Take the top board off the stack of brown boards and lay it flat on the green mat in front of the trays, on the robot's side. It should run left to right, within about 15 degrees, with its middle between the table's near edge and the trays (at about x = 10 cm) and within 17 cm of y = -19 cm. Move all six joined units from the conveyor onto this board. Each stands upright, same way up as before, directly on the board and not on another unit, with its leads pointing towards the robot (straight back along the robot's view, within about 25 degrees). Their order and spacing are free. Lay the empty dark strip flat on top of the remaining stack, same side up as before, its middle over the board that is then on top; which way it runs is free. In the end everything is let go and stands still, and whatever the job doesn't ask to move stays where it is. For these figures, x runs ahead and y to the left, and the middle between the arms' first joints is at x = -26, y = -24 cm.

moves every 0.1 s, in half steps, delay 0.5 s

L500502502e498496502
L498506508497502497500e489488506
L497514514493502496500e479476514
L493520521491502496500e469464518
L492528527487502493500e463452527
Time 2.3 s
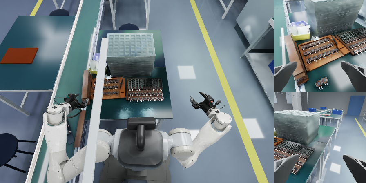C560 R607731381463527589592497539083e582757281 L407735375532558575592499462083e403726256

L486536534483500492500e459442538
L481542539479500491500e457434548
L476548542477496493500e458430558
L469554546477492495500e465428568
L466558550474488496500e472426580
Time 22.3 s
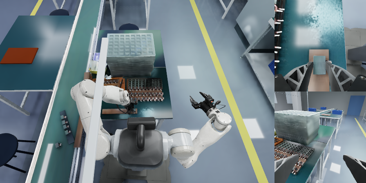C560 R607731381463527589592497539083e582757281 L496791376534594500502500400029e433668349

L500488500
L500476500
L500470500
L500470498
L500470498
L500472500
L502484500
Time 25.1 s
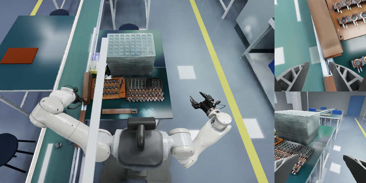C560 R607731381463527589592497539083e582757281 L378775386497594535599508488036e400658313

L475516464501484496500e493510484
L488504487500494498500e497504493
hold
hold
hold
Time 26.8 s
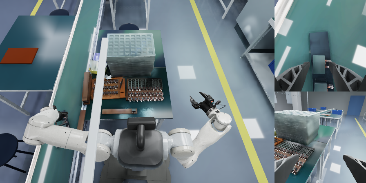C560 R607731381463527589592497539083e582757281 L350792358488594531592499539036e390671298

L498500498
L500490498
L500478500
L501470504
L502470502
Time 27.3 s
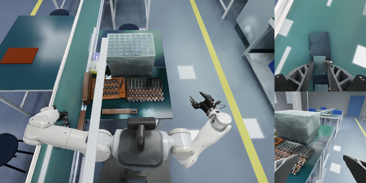C560 R607731381463527589592497539083e582757281 L349792358487594531592500538021e390671298

L502472502
L502470502
L502470500
L502470500
L500472500
L500470502
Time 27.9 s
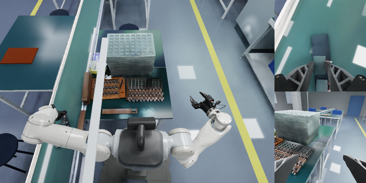C560 R607731381463527589592497539083e582757281 L349786358487594531592500539021e391666298

L502480502
L502492502
hold
hold
hold
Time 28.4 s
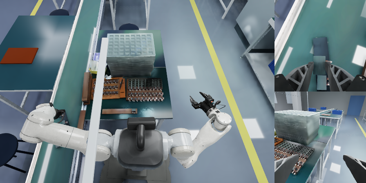C560 R607731381463527589592497539083e582757281 L349779357487594531592500538021e394661298

L506494510502502502490e503496503
L517480534501514506490e510486512
L540466568502532511490e518478529
L569458597501548515490e529470543
L606462615500562516490e538468558
L649470625501574515490e550468570
L693488616495584511490e558474578
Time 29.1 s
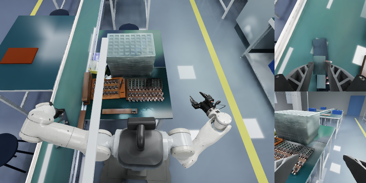C560 R607731381463527589592497539083e582757281 L350776359487594532593501536021e396658300

L733510596492592510490e565484584
L762532564490598506490e571494587
L782550519488598499490e576504584
L785560473485596495490e576514580
L768562434484590490490e572522571
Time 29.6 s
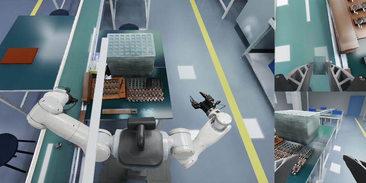C560 R607731381463527589592497539083e582757281 L377767387493592538597515483021e406651313

L733556408482580488490e567526560
L688544400484566488490e555526547
L638528414488548489490e540522531
L580514444493528492490e525514518
L529506478497512497490e509506506
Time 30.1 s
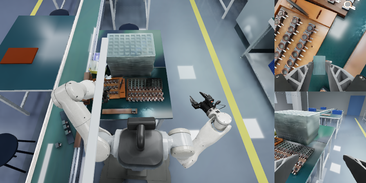C560 R607731381463527589592497539083e582757281 L446776395520595523546512412021e424650334

L505502495
hold
hold
hold
L502512502
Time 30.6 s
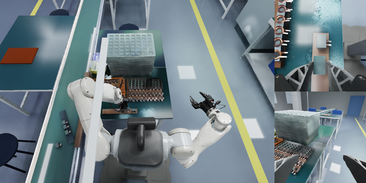C560 R607731381463527589592497539083e582757281 L483784376534594501503500400021e436655344

L502522502
L500526500
L500524500
L500516500
L502510502
L502508502
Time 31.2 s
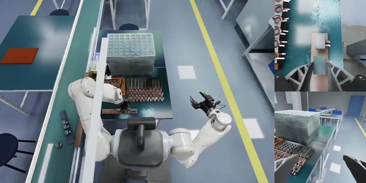C560 R607731381463527589592497539083e582757281 L484786376534594500502499400021e436657345

L502506500502500500517
L500502500502500500517
L500500498500500500513
hold
hold
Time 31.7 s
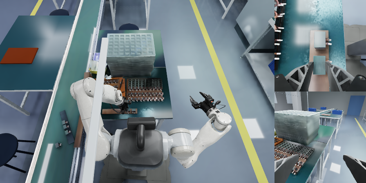C560 R607731381463527589592497539083e582757281 L484790376534594500502499400021e437660347

hold
hold
L500488500
L500476500
L500472500
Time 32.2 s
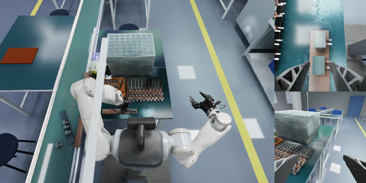C560 R607731381463527589592497539083e582757281 L484791376534594501502500400036e437660347

L500472498
L500470498
L502472500
L502486500
hold
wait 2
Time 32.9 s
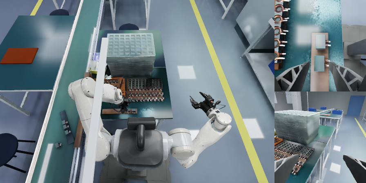C560 R607731381463527589592497539083e582757281 L484785376534594501503500400036e436656344

L489500504500496500500e495500497
L459498520500484502500e486496491
L417492541503468505500e473490482
L374488558505452505500e461486473
L339484561507440506500e452484465
L310480554507430506500e446484455
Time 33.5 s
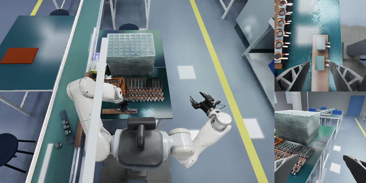C560 R607731381463527589592497539083e582757281 L484782376534594501503500400036e435654342

L289476535507422504500e440486448
L272478511507418504500e437490441
L269484482506416501500e438496437
L273492452506414499500e439502435
L287500424505416497500e443508434
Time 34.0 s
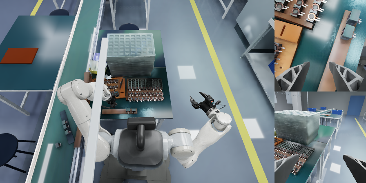C560 R607731381463527589592497539083e582757281 L454780387527595516543503410036e426651336

L310510403503422497500e449514435
L338520390503428497500e454518441
L369528387501434494500e461520446
L399530394499444494500e467522454
L424526407499456496500e475520464
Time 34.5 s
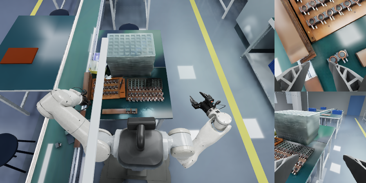C560 R607731381463527589592497539083e582757281 L395776383506594534594506467036e410650320

L448522429498468498500e483514474
L470512459498482500500e489510483
L487504485500494500500e495504493
L494498499
hold
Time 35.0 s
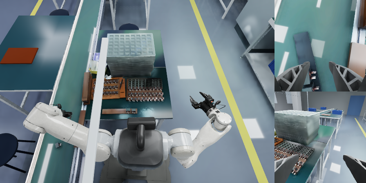C560 R607731381463527589592497539083e582757281 L360783354490594533596500527036e399655306

hold
hold
hold
L498512502
L500524500
